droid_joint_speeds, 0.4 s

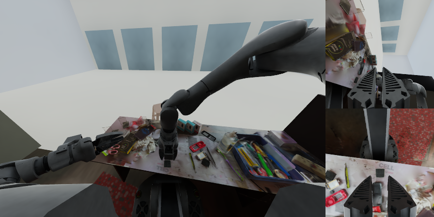R joints 41 -18 -128 -122 7 -7 53, 188 3 64, 1 0 -100, 3 100 0, 59. L joints 131 47 -47 -112 -135 60 -12, 209 251 230, 63 -76 -17, 11 -13 99, 22. Base. Camera -118 24 608, 84 1 -54, 0 -100 -2

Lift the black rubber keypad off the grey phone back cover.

[-0.08, 0.00, 0.00, 0.03, -0.05, -0.02, 0.00, 0.50, 0.00, 0.00, 0.00, 0.00, 0.00, 0.00, 0.00, 0.82, 0.000, 0.000, 0.000]
